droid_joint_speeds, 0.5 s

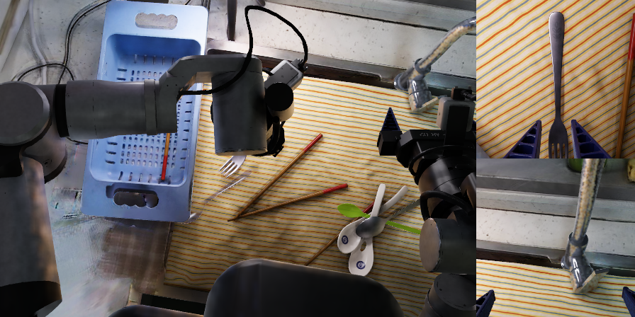R joints -10 -7 -7 -139 -15 86 -94, 436 -219 156, 81 13 -57, 16 -99 -1, 103. L joints -79 42 -72 -100 71 77 45, 385 40 68, 17 -11 -98, -55 -84 0, 26. Camera 133 29 1056, 20 3 -98, 16 -99 0

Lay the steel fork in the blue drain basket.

[0.00, 0.00, 0.00, 0.00, 0.00, 0.00, 0.00, 0.00, 0.15, -0.11, -0.13, 0.16, -0.19, -0.18, 0.02, 0.74]
